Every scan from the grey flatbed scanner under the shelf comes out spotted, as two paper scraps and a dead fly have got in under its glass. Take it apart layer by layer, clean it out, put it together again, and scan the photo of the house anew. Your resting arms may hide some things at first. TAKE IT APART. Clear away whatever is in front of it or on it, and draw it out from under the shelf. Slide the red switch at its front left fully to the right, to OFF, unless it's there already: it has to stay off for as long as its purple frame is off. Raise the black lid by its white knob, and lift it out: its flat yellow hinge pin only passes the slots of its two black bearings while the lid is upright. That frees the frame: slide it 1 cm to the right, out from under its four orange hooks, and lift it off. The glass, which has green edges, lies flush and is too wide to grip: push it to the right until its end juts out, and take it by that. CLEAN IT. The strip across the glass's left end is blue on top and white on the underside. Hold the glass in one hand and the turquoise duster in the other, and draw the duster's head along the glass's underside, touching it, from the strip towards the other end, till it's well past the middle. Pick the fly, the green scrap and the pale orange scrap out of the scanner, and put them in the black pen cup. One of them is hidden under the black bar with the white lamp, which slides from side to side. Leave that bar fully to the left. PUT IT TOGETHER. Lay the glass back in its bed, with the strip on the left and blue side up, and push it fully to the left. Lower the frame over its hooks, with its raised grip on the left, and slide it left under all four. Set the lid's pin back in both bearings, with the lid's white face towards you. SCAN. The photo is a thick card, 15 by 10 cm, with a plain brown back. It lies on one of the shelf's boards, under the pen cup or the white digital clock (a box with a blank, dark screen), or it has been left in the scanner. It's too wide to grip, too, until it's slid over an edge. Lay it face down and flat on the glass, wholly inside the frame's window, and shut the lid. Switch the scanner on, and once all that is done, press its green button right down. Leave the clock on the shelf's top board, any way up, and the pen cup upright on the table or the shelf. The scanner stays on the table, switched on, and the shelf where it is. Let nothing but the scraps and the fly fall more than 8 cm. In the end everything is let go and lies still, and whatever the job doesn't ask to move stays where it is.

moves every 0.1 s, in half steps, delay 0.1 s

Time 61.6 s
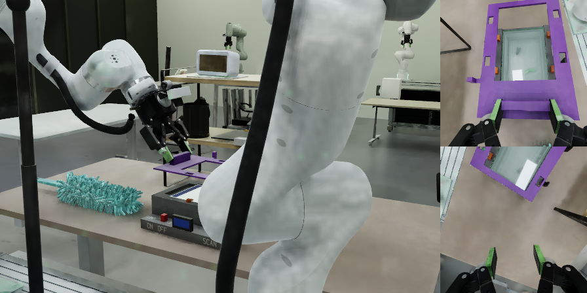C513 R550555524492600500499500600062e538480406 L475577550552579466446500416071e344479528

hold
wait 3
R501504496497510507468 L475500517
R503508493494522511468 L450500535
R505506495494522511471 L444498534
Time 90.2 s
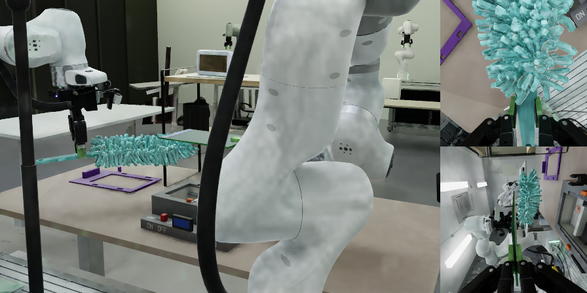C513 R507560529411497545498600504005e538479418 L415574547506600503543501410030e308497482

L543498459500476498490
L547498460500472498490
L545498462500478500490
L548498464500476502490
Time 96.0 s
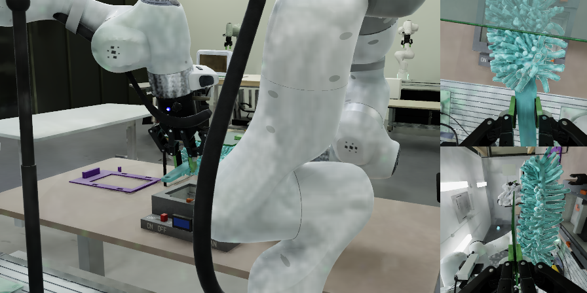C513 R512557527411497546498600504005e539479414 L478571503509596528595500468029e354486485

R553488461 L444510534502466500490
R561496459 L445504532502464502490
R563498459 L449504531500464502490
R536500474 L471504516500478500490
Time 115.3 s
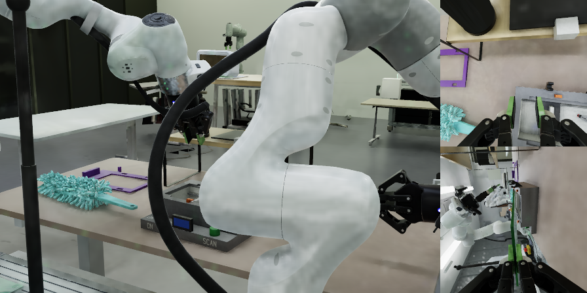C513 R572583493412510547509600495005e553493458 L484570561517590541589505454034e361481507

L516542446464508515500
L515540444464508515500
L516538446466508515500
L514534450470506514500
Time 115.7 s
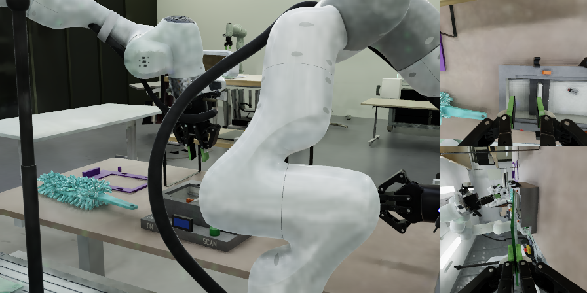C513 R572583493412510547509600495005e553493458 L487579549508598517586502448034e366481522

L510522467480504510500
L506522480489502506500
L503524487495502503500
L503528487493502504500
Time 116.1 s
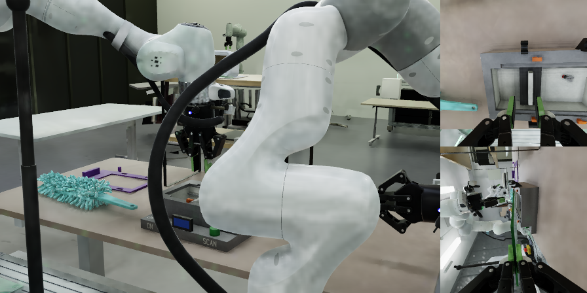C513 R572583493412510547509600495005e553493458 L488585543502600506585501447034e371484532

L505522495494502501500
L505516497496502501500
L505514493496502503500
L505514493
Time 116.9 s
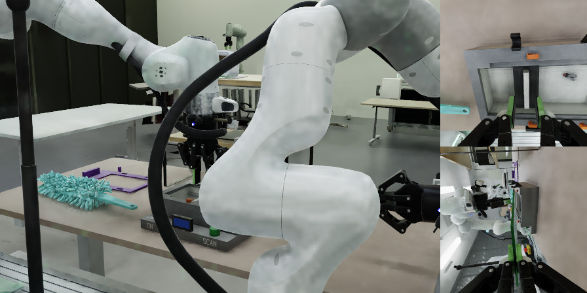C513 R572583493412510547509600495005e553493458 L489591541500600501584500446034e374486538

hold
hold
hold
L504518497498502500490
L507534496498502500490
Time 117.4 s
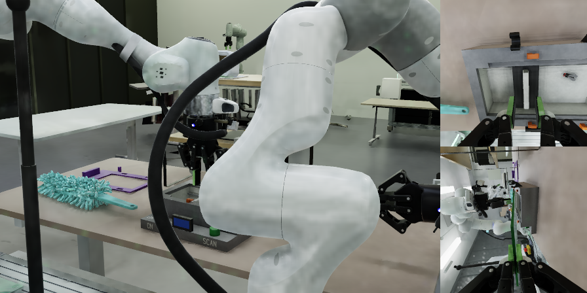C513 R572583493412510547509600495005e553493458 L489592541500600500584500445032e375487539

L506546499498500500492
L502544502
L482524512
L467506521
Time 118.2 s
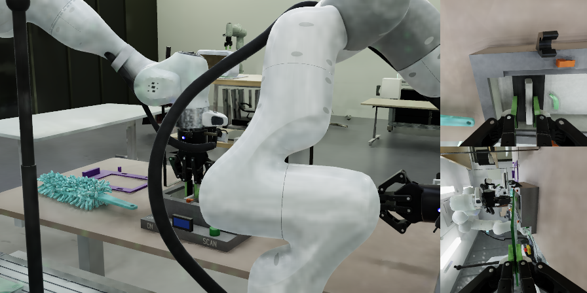C513 R572583493412510547509600495005e553493458 L481600547500600500584500445024e372485537

L478500511
L476500513
L485500507
L492500502
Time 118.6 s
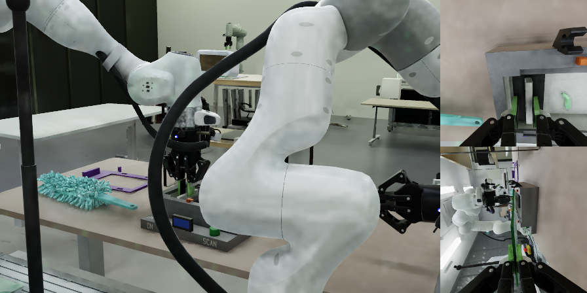C513 R572583493412510547509600495005e553493458 L477600549500600499584500445024e370483533

L500476498
L502450498
L501432496
L501436494
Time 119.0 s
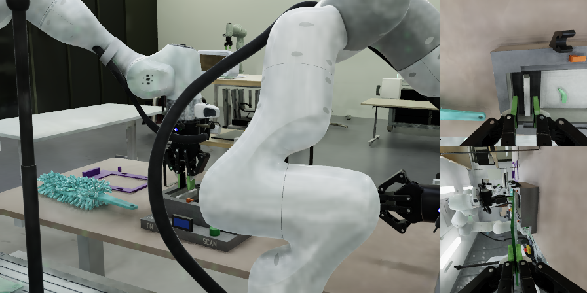C513 R572583493412510547509600495005e553493458 L478591549500600500584500445024e368482529

L499468496
L498492500
L496506501
hold
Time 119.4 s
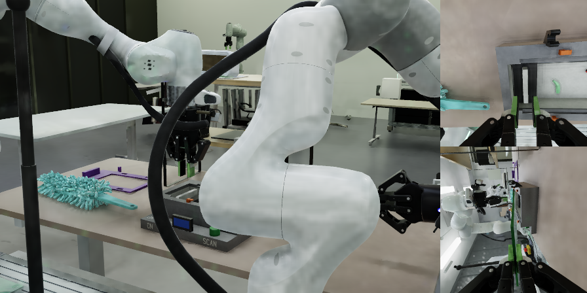C513 R572583493412510547509600495005e553493458 L478587549500600500584500445024e367481525

hold
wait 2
L520500478500486500510
L540498457500472500510
L551498449502472500508
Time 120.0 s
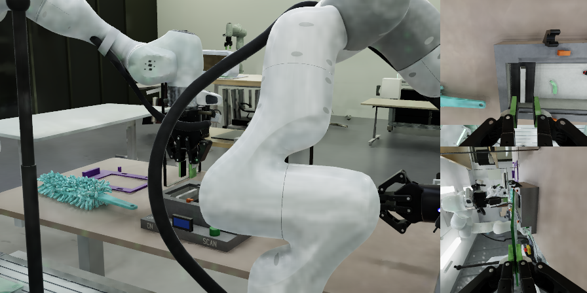C513 R572583493412510547509600495005e553493458 L482587544501600499589499454034e369482528

L540500463502476502500
L528500476502480502500
L519510482500486502500
L512516489500490502500
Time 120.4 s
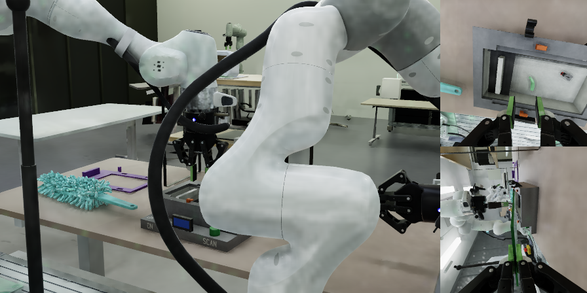C513 R572583493412510547509600495005e553493458 L489588537500600499595500468034e373485535

L509520494500492502500
L511514494
L509510494502496500500
L509510494502494500500
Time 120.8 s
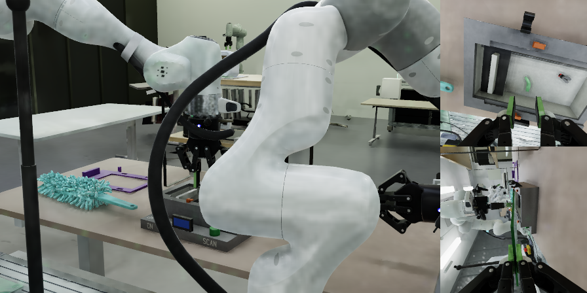C513 R572583493412510547509600495005e553493458 L490591535500600499596500472034e376487537

L507512496
L507512496502496500500
L506510499
L504504499
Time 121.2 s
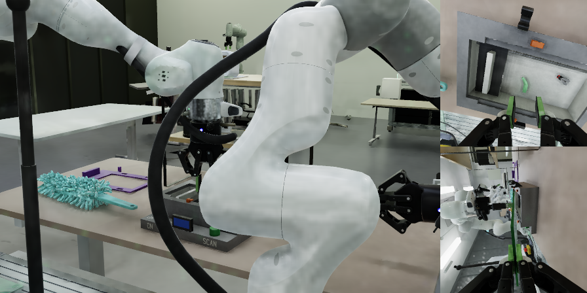C513 R572583493412510547509600495005e553493458 L491593534500600500597500474034e377487538

hold
hold
hold
hold
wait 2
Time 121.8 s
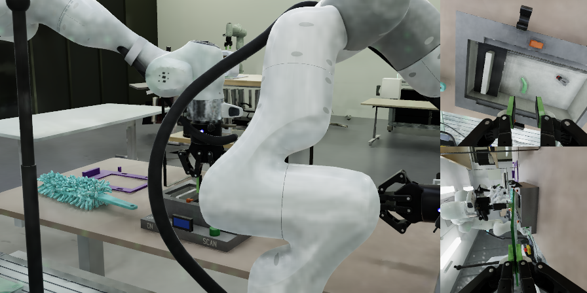C513 R572583493412510547509600495005e553493458 L492593534500600500597500475034e378488538

L500518500500500500494
L500538500500502500494
L502532500500502500494
L502526502
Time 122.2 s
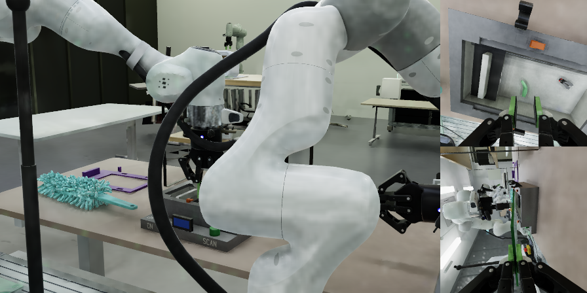C513 R572583493412510547509600495005e553493458 L491599534500600500596500474028e379489540

L500518502
L500526498
L500518500
L500512502
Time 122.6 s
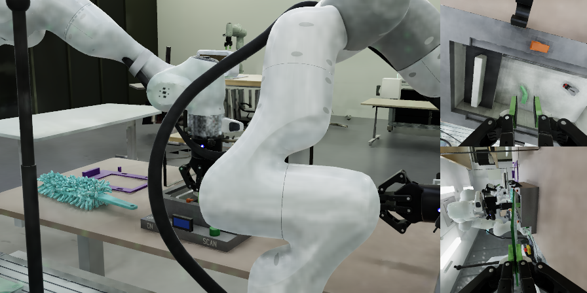C513 R572583493412510547509600495005e553493458 L492603534500600500596500474028e381490541

L500510500
L500516500
L500516500
L500514500
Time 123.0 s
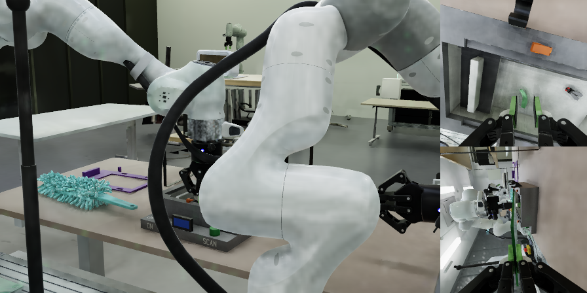C513 R572583493412510547509600495005e553493458 L492605534499600500596501474028e382491542

L500514500
L500508500
hold
hold
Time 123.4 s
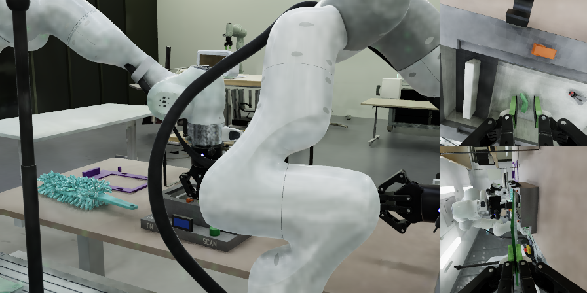C513 R572583493412510547509600495005e553493458 L492607534500600500596500474028e383492543

hold
L500498500500500500472
L500498500500500500472
L498500500500500500475
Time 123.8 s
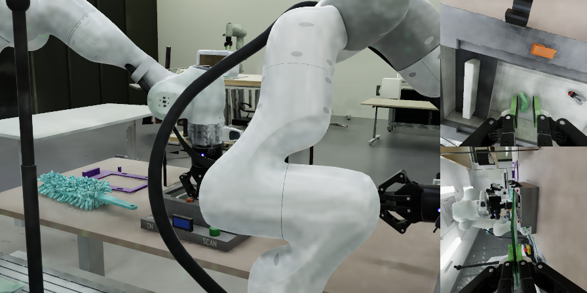C513 R572583493412510547509600495005e553493458 L492607534500600500596500474015e383492543

L498500500500500500485
L498500500500500500489
L500500500500500500489
L500500500500500500490
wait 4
L500464500
L500430500
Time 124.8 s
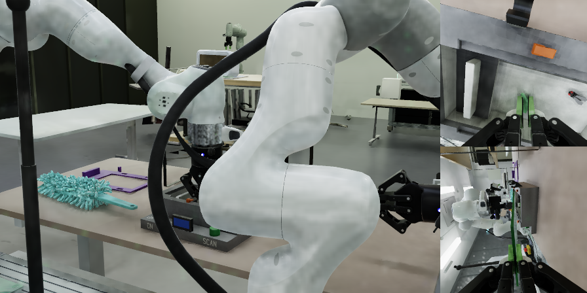C513 R572583493412510547509600495005e553493458 L492606534500600500597500474010e381490541

L496406501
L496412499
L498456498
L498488500
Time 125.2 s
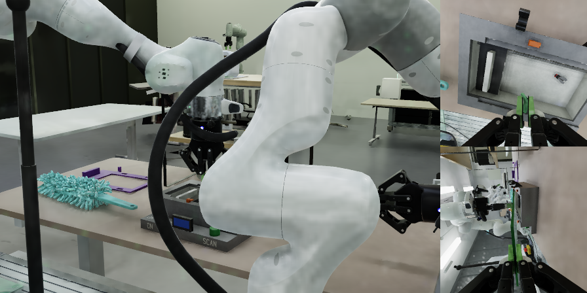C513 R572583493412510547509600495005e553493458 L492589534500600501597500474010e377487536

L500508498
hold
hold
hold
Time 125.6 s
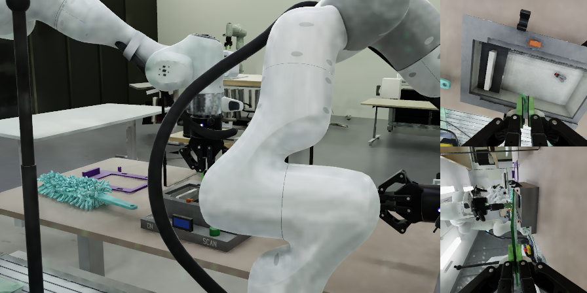C513 R572583493412510547509600495005e553493458 L491590534500600500597500474010e377487536

hold
hold
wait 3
L491478524515500495490
L482454551531502490490
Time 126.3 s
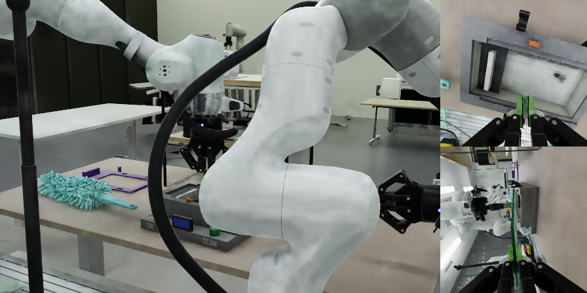C513 R572583493412510547509600495005e553493458 L492589536500600503596500473010e375485533

L474440562540500488490
L473446557536500489490
L479454559534500489490
L478450564536500489490
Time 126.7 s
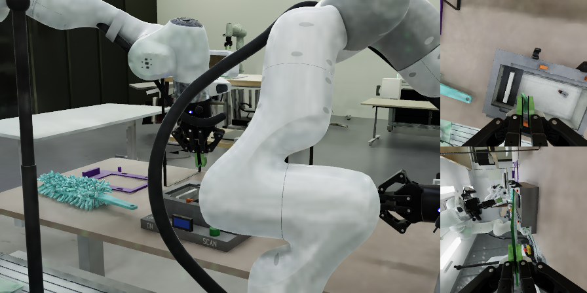C513 R572583493412510547509600495005e553493458 L487576549509595530596500473010e366481519

L477448558538500488490
L477448556538502488490
L478450564536502489490
L481450567536500489490
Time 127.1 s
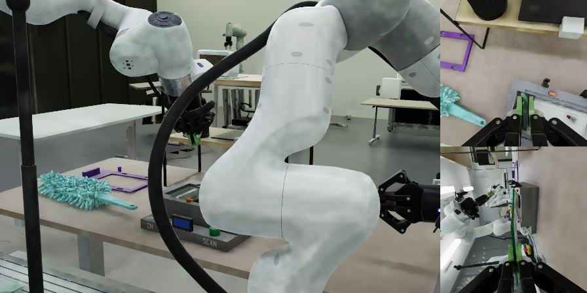C513 R572583493412510547509600495005e553493458 L483565561516582555596500471010e358480507

L483450569536500489490
L483450569536500489490
L484450571536502487490
L486452572538502486490
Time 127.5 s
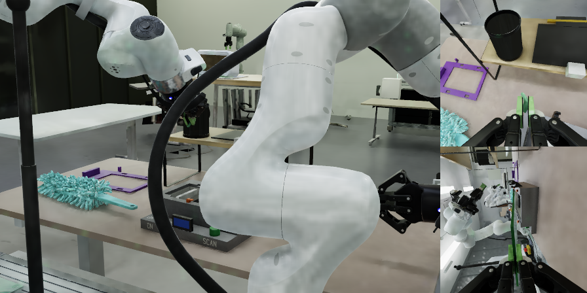C513 R572583493412510547509600495005e553493458 L479554576522563575596500471010e355482498

L489454576538502488490
L491454577536500489490
L497462574531500490490
L498474570525502491490
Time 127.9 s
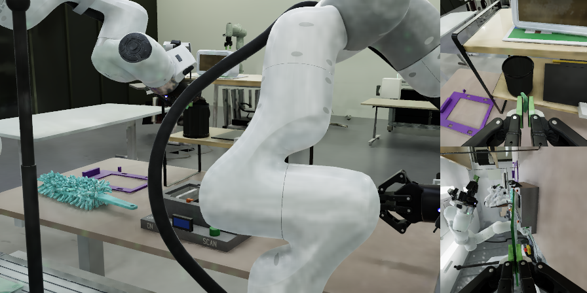C513 R572583493412510547509600495005e553493458 L477544592526540588596500471010e357484491

L502484553517502494490
L508494549509502496490
L513504544
L515512544
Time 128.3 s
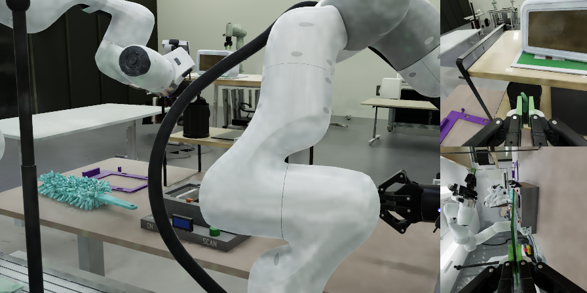C513 R572583493412510547509600495005e553493458 L479542602528531591596500470010e363484493

L509506527
L507504517
L505504515
L505508524
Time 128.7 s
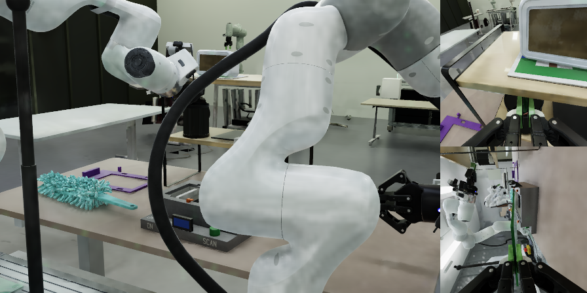C513 R572583493412510547509600495005e553493458 L480544608528531591595500470010e365483498

L506506521
L505504515
L504504511
L504504511
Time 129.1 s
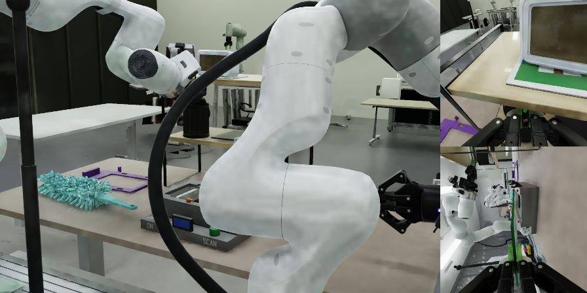C513 R572583493412510547509600495005e553493458 L481544611528531591595500470010e367483503

L503506514
L502504510
L501504504
hold
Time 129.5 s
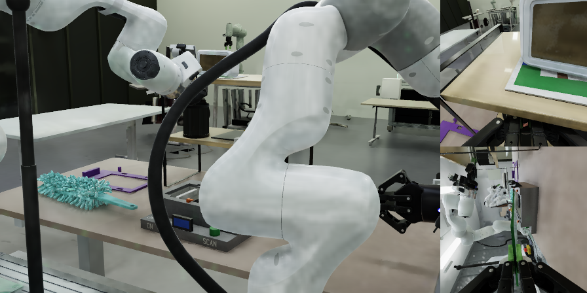C513 R572583493412510547509600495005e553493458 L482545613529532590595500470010e367482505

hold
hold
hold
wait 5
L500500500502500500524
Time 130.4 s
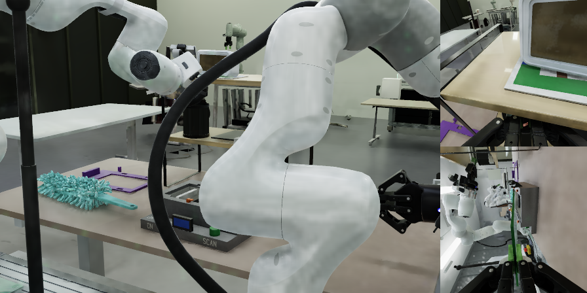C513 R572583493412510547509600495005e553493458 L482545613528532591595500470010e367482505

L500500500502500500524
L498498500500498500523
L498498500500498500514
L492494471500500500505
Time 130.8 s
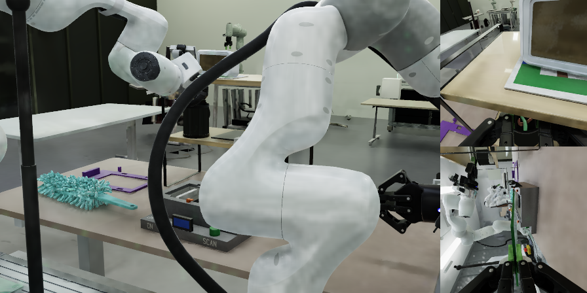C513 R572583493412510547509600495005e553493458 L482545613528531591596500471034e367483503

L484494442
L476490423
L483494455
L492508461492494500500
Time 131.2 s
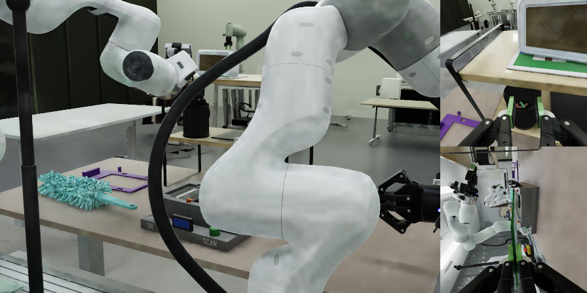C513 R572583493412510547509600495005e553493458 L479543601529530591595500470034e363484494

L498516451485490499500
L501512433485490499500
L508520437481486496500
L516534450473480495500
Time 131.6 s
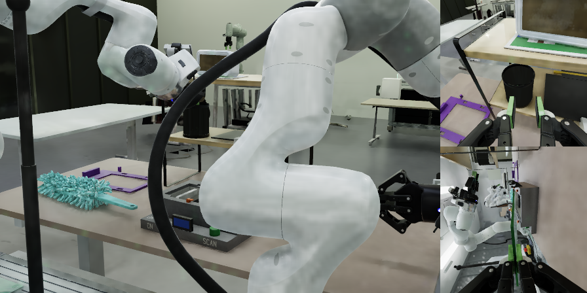C513 R572583493412510547509600495005e553493458 L479546589523539589597494478034e361484493

L529542451467478497500
L532536449469478496500
L529536449468480494500
L528538447468480494500
